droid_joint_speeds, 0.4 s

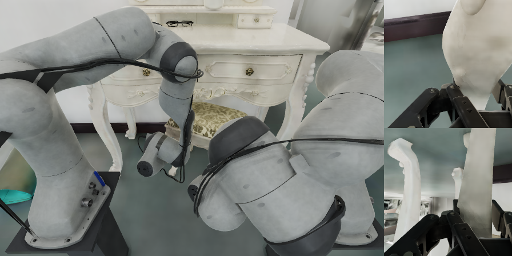R joints -51 -92 148 -124 5 154 139, 295 -163 222, 74 -52 -43, 57 82 0, 41. L joints -56 73 11 -121 150 114 -19, 441 130 209, 85 -21 -48, -25 -97 0, 43. Camera -348 29 952, 79 -1 -61, -1 -100 0

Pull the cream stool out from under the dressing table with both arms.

[-0.02, 0.01, 0.00, 0.01, -0.02, -0.01, -0.01, 1.00, -0.01, 0.01, 0.00, 0.01, -0.01, -0.01, 0.01, 0.99]
